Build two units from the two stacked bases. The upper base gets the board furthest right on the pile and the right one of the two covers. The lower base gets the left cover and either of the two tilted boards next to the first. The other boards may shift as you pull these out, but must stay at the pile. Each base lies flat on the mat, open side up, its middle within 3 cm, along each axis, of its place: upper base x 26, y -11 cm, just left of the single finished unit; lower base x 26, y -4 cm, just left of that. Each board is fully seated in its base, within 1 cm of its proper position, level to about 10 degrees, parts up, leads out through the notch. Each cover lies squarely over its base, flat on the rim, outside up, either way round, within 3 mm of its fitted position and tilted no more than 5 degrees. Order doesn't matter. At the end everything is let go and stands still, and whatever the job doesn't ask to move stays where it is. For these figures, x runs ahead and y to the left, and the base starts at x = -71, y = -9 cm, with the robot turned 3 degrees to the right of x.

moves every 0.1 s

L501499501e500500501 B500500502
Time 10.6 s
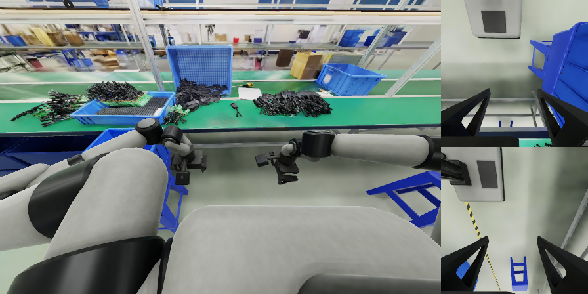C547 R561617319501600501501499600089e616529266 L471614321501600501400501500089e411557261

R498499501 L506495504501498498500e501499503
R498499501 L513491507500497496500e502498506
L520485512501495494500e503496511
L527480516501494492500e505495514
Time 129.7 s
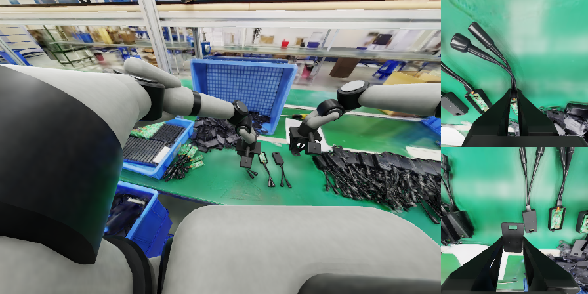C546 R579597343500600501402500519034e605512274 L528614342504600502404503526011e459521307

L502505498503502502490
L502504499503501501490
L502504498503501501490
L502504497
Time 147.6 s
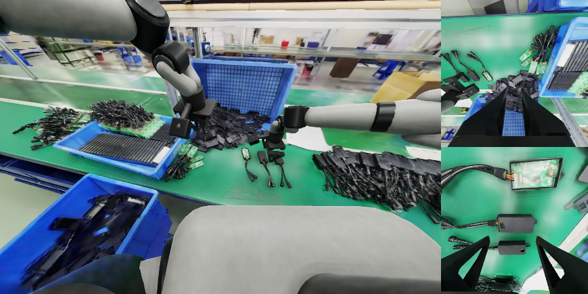C546 R554609347501600500500500600085e600520285 L481560332505599515404500527025e429488265

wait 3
R499507501
R498513502
R499518503
R502518503
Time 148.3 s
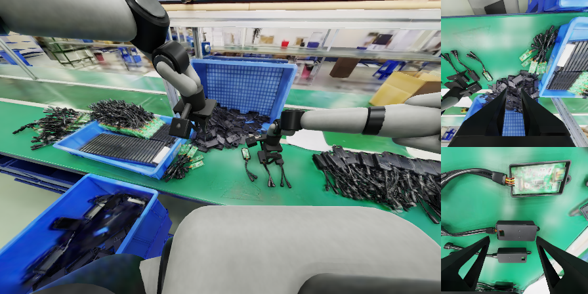C546 R552613347500600499500501600085e599522287 L481560332505599515404500527025e429488265

R502511503
R502505503
R502504502501499500474
R503504502501499499474
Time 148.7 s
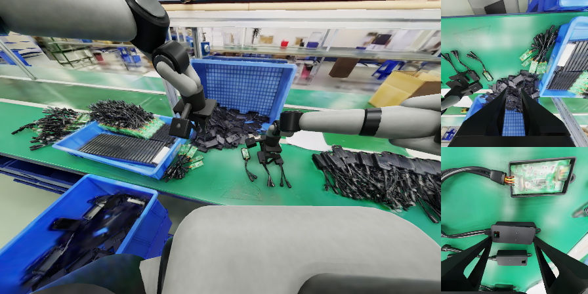C546 R552614347500600499499501600072e599523287 L481560332505599515404500527025e429488265

R503504503502500499484
R503501501501500499493
R504500501501500499493
R504500501501500499493
R503500501
R503501501
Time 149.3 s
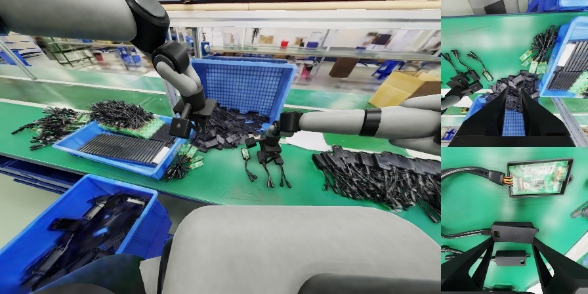C546 R551614348500600499499501600068e599523287 L481560332505599515404500527025e429488265

R503500501501500499514
R503500501501500499512
R503500501500500499509
R502500501
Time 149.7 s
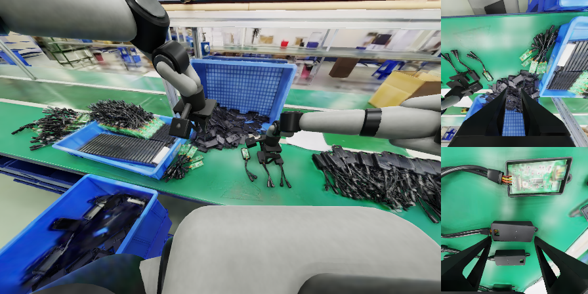C546 R552614348500600500499500600078e599523287 L481560332505599515404500527025e429488265

hold
hold
R501490501
R501480500
R496466506502501501500
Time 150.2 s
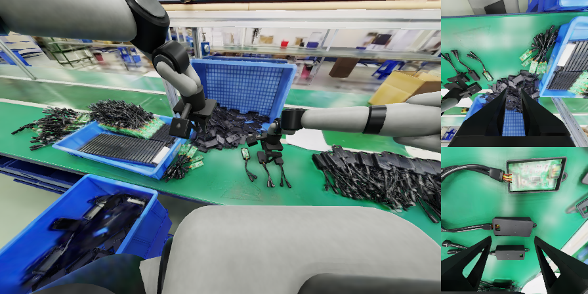C546 R552610348501600500499500600079e599521287 L481560332505599515404500527025e429488265

R491459510502502501500
R482471520504504502500
R476486526505506503500
R472499524504505503500
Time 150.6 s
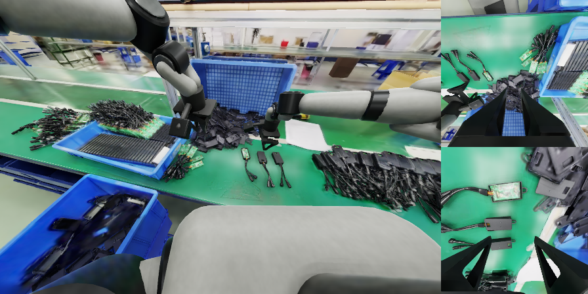C546 R547599357500600508506492600079e595519290 L481560332505599515404500527025e429488265

R473503523503506503500
R472502526504506503500
R472500526505505503500
R482501513503503502500
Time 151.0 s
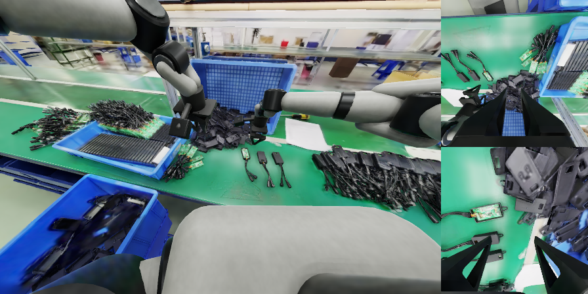C546 R538600367498599514513487598079e589525297 L481560332505599515404500527025e429488265

R486502511502503502500
R488501514502503502500
R485499516503503502500
R486500511502502501500
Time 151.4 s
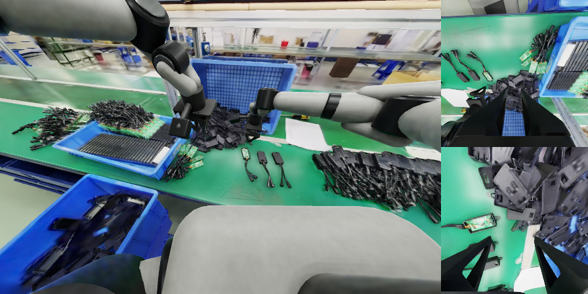C546 R533600372497598517518484597079e585527300 L481560332505599515404500527025e429488265

R490501509502502501500
R493501507
R495502505
R496503504501501500500
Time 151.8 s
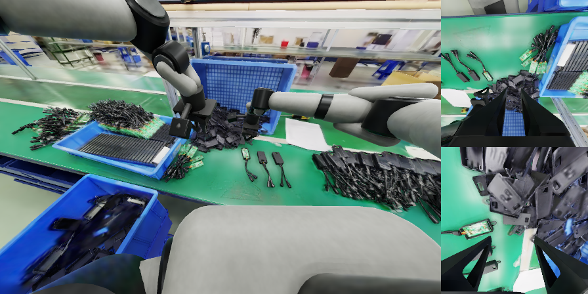C546 R531600375497598519519482596079e583529302 L481560332505599515404500527026e429488265

R495504504
R495505504
R496505504500501501500
R496504504
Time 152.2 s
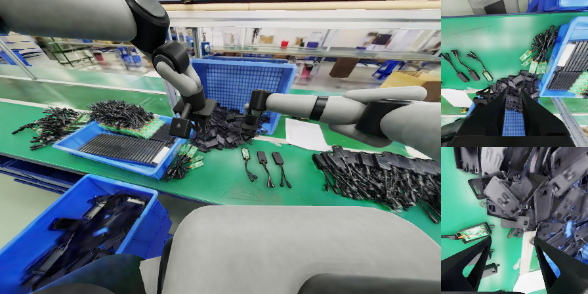C546 R530602376497598520520481596079e581530303 L481560332505599515404500527026e429488265

R497502503
R498501501
hold
R498500501
R498500501
R498500501
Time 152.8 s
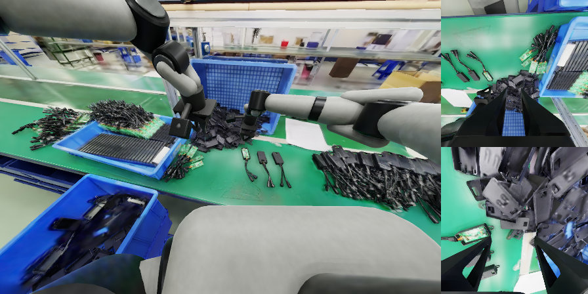C546 R530602376497598520521482596079e581531303 L481560332505599515404500527026e429488265

hold
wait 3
R502509503501501502500
R503516504501502503500
R505517501500502502500
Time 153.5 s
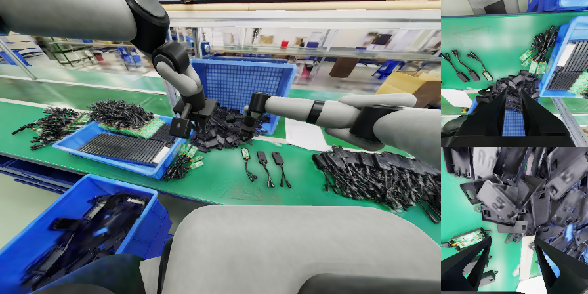C546 R530606378494598521522481596079e581534303 L481560332505599515404500527026e429488265

R503515500499502502500
R502511503
R502510503
R500509500
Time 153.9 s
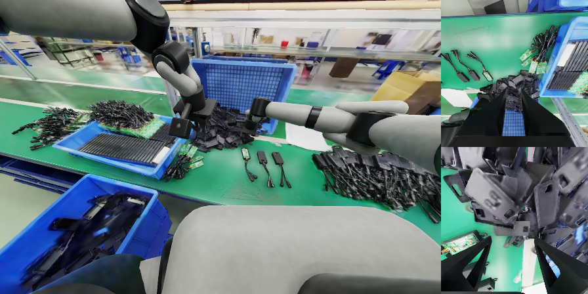C546 R531610378493598521525481595079e581537303 L481560332505599515404500527026e429488265

R498507500
R499506501
R500506501
R499506501
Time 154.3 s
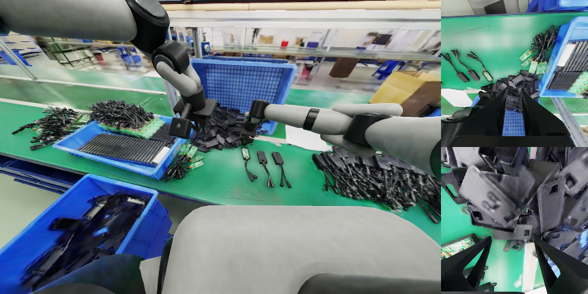C546 R531613379493598521524481595079e581539303 L481560332505599515404500527026e429488265

R499506501
R499505500
R499502500
hold
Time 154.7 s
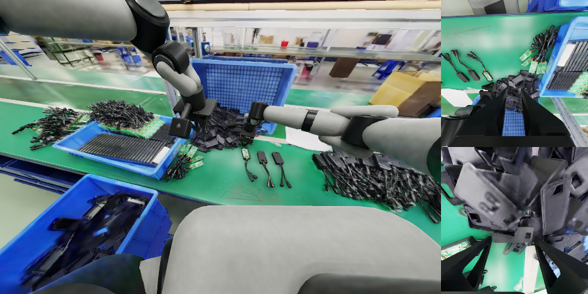C546 R531614379493598521524482595079e580540303 L481560332505599515404500527026e429488265

hold
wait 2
R501499500500500501460
R501499500500500501460
R500500499500500500460
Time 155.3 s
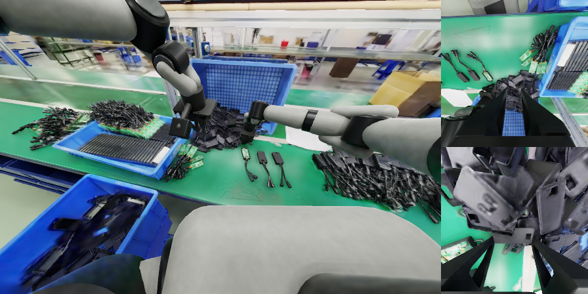C546 R531613380493597521524481595067e580540303 L481560332505599515404500527026e429488265

R499502497500500500460
R499501498500500500460
hold
hold
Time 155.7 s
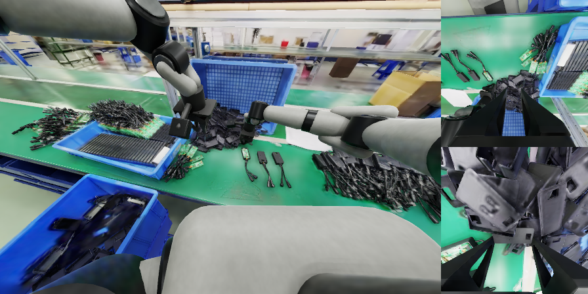C546 R530614380492597522524481595067e581540303 L481560332505599515404500527026e429488265

R507500499
R512499497
R518499496
R520499495
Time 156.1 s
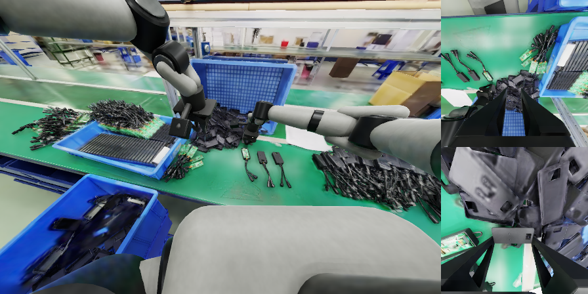C546 R535613379493597522525480595067e584538301 L481560332505599515404500527026e429488265

R520494495
R518488495
R510481486498496499490
R502474479497492497490
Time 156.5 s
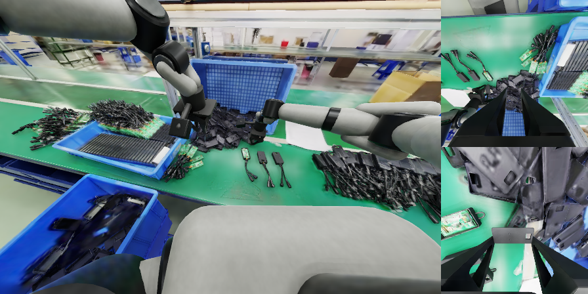C546 R542609374494598520522482596067e590534298 L481560332505599515404500527026e429488265

R493479471495488495490
R490487471495488495490
R491493476496490496490
R494494482497492496490
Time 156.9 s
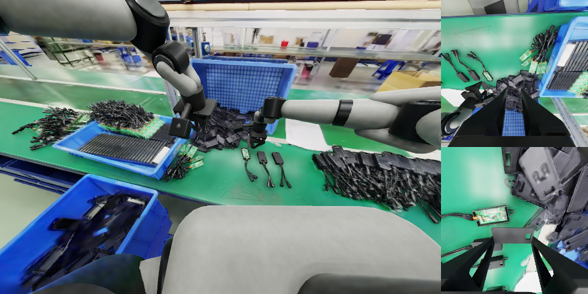C546 R538605363497599512507489599067e591527296 L481560332505599515404500527026e429488265

R496493485498493496490
R494493487498494497490
R495495490498495497490
R497496492499495498490
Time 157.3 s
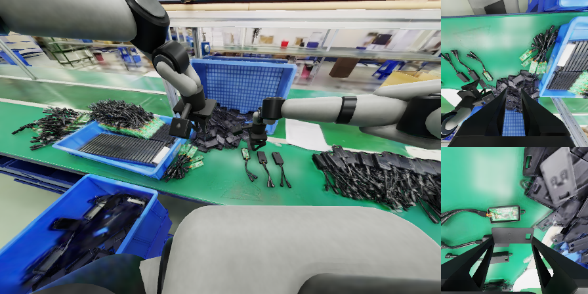C546 R537604358500600508500492600067e590523295 L481560332505599515404500527026e429488265

R496496493499496499490
R495497494499496499490
R499497495500497498490
R497497495500497498490
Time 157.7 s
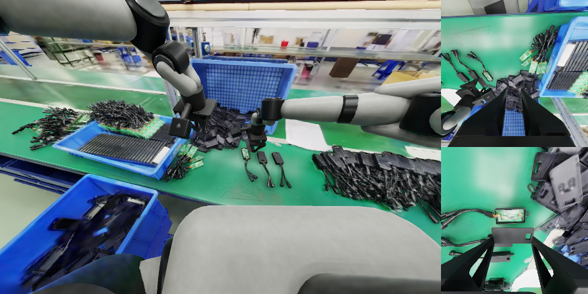C546 R535603355501600507496493600067e590522295 L481560332505599515404500527026e429488265

R497497495499497499490
R498497496
R499498497
R499498499
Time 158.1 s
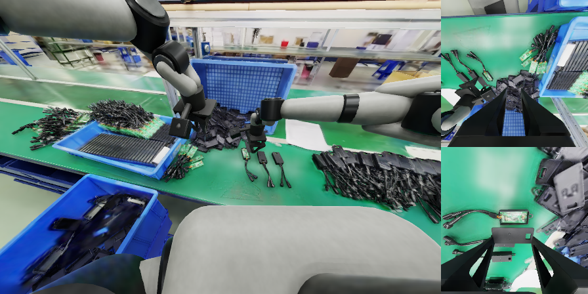C546 R534603354502600506494494600067e590522295 L481560332505599515404500527026e429488265

hold
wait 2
R497506502
R495513503499499499490
R495512502
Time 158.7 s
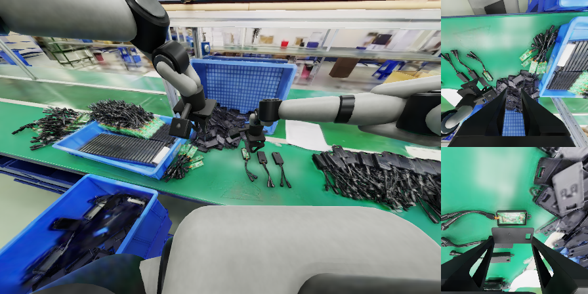C546 R534604355503600506494494600067e589523296 L481560332505599515404500527026e429488265

R495513499
R496511501
R496512501
R497511501
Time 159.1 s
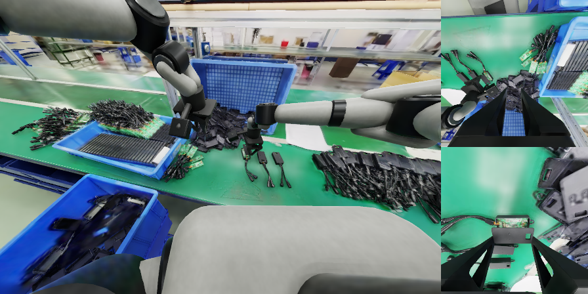C546 R533608355503600504494496600067e588525297 L481560332505599515404500527026e429488265

R498509501
R499508501
R500508501
R499509501
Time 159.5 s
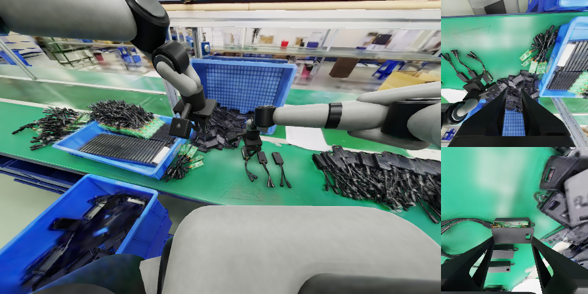C546 R532611355503600505494496600067e587527298 L481560332505599515404500527026e429488265

R499508500
R499505500
R499503501
R499502501
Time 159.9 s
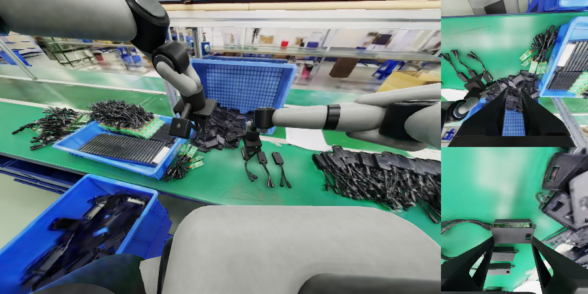C546 R532612355503600504494496600067e587527298 L481560332505599515404500527026e429488265

R499501501
R499502501
hold
hold
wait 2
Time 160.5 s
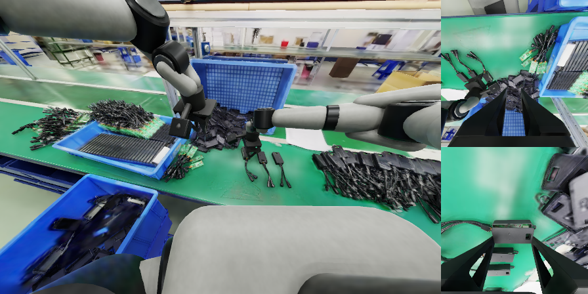C546 R532612355503600505493495600067e587528298 L481560332505599515404500527026e429488265

R500500500500500501520
R500500500500500501520
R500500499499500500519
hold
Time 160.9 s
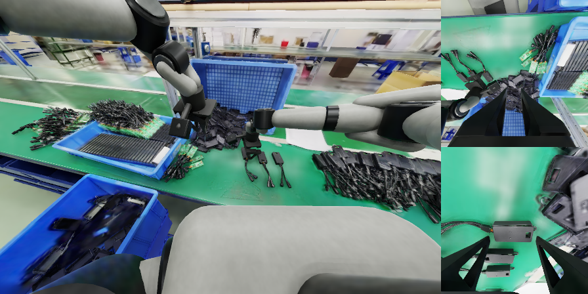C546 R532613355502600505493496600085e587528298 L481560332505599515404500527026e429488265

R500498501
hold
hold
R501502500499499501500
R502505500497499501500
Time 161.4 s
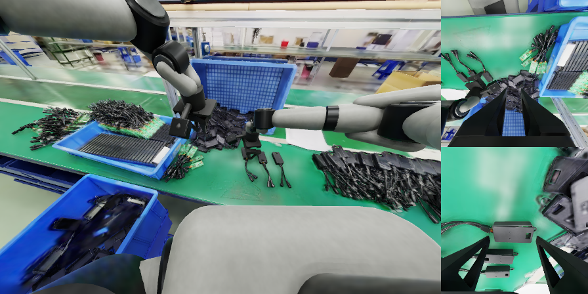C546 R532613355502600504492497600085e587528298 L481560332505599515404500527026e429488265

R503507499496499501500
R503508499496499501500
R500506498
R500503500
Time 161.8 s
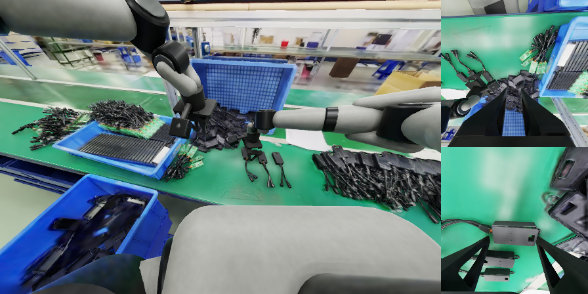C546 R533615354501600499491501600085e587529298 L481560332505599515404500527026e429488265

R499501500500500501475
R500500501500500501475
R499500500500500500485
R500501500500501500493
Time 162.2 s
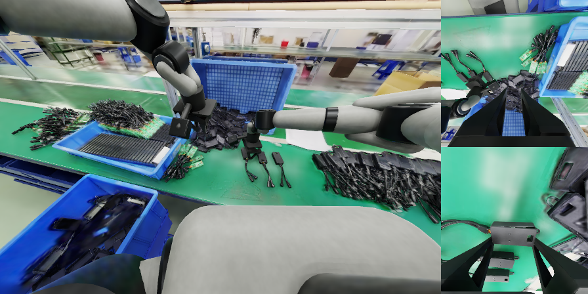C546 R533615354500600499491501600068e587529298 L481560332505599515404500527026e429488265

R500500500500500500493
R500500500500500500493
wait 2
R500500500500500500514
R500500500500500500513
R500500500500500500510
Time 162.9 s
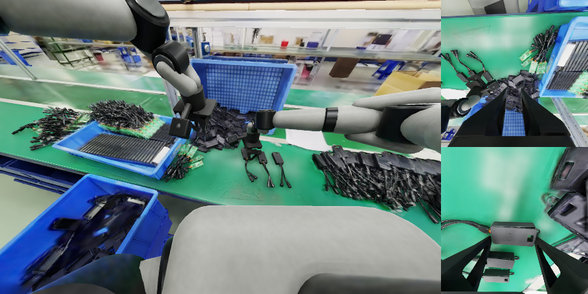C546 R533616354500600499491501600079e587529298 L481560332505599515404500527026e429488265

hold
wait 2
R500489500
R500478500
R499479501501492500473
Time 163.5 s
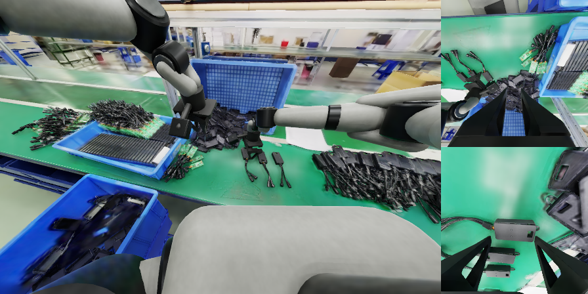C546 R533612354500600499489501599074e588527297 L481560332505599515404500527026e429488265

R499488502501485501473
R499497500501481500484
R501501498500481499500
R501500499500481499500
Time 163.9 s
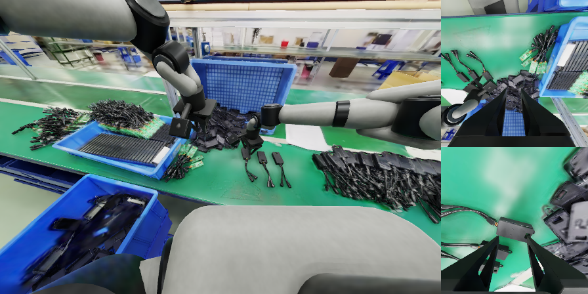C546 R531610354499600500463500593051e589524296 L481560332505599515404500527026e429488265

R502497502501481499500
R503499501500481499500
R503500500500481499500
R502500501500482500500
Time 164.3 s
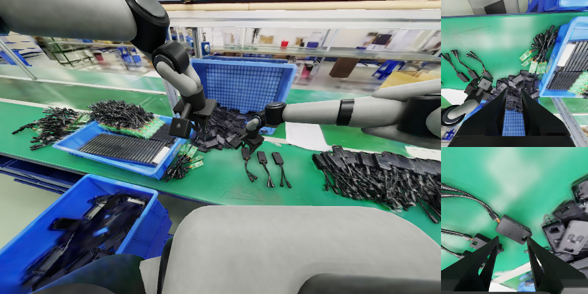C546 R530609354499600500439499579051e590523295 L481560332505599515404500527026e429488265

R502499501500482500500
R502499501500481499500
R502500500500481499500
R500499501501481500500
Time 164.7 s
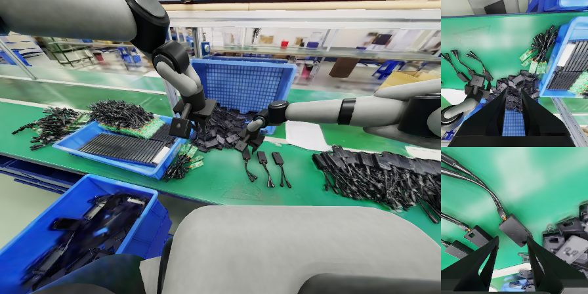C546 R531610354500600499420501560051e590523295 L481560332505599515404500527026e429488265

R499498501501481500500
R498499501500481500500
R497499501500481501500
R497500501500481501500
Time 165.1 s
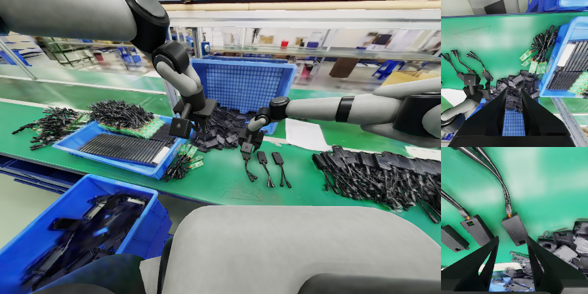C546 R531609354501600500407501535051e589523296 L481560332505599515404500527026e429488265

R497501500500481501500
R496500500500481501500
R495500499500481501500
R495500500500482501500
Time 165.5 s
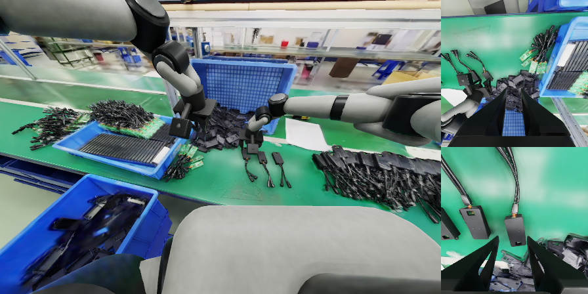C546 R531609354501600500400501509051e587525298 L481560332505599515404500527026e429488265

R496501500500483501500
R497501500500487501500
R497501499499490501500
R497500499499495501500
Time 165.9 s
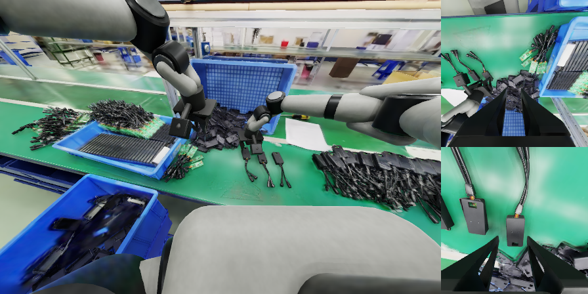C546 R530609354501600500400501492051e585526300 L481560332505599515404500527026e429488265

R497500499
R498500499
R498500499
R498500499
R498500499
hold
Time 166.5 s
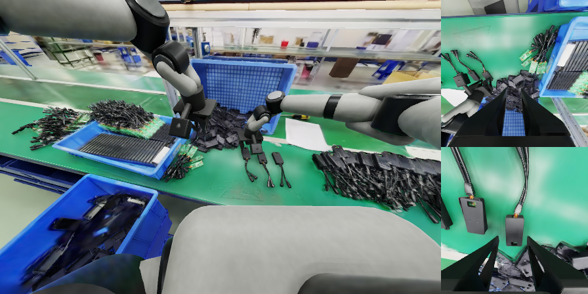C546 R530609354500600500400500492051e585526300 L481560332505599515404500527026e429488265

hold
hold
R507500495
R515500491500502500500
R526499487500503499500
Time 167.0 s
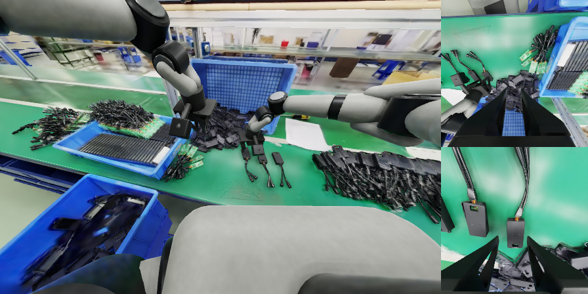C546 R532609352499600499400499492051e587525298 L481560332505599515404500527026e429488265

R531500486500503499500
R523498491
R519498493501502499500
R517498493501502499500
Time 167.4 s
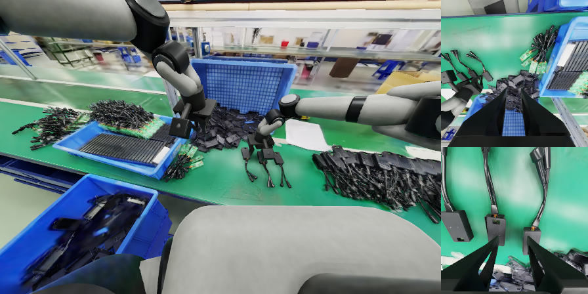C546 R540609347499600499400499495051e593523293 L481560332505599515404500527026e429488265

R516498493
R515498496
R511498496501501499500
R508499496
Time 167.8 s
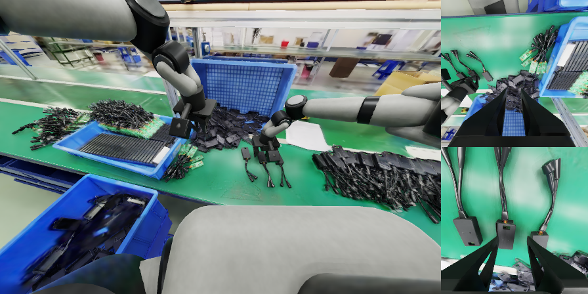C546 R545609345499600499400499497051e596521290 L481560332505599515404500527026e429488265

R508499498
R507499498
R507498497501501499500
R507498497
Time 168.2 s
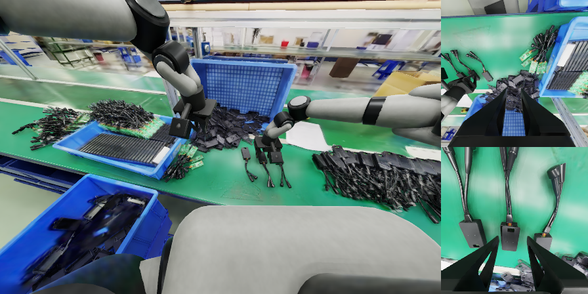C546 R547609344500600499400500498051e597521288 L481560332505599515404500527026e429488265

R507498498
R505498500
R502499500
hold
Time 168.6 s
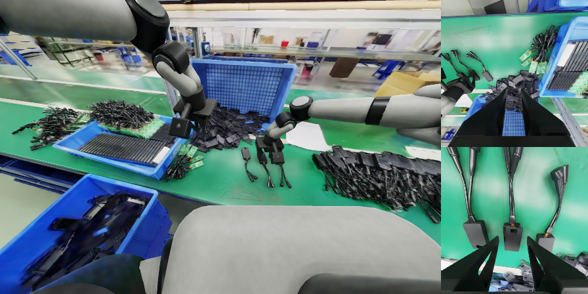C546 R548609343500600500400500498051e598520288 L481560332505599515404500527026e429488265

hold
hold
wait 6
R501506499
R501513499
